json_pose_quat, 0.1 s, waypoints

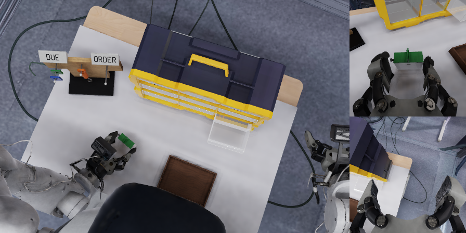R 459 -337 321, 80 23 -56, 28 -96 0, 120. L 259 184 57, 89 -31 -35, -32 -95 2, 64. Camera 204 -8 1376, 14 5 -99, 36 -93 0
{"right": {"position": [0.459, -0.337, 0.321], "rotation": [0.067, -0.874, -0.124, -0.464], "gripper": 0.120}, "left": {"position": [0.259, 0.184, 0.057], "rotation": [0.100, 0.811, -0.129, 0.563], "gripper": 0.064}}

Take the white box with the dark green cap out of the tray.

{"left": {"position": [0.256, 0.184, 0.043], "rotation": [0.102, 0.813, -0.129, 0.559], "gripper": 0.023}}
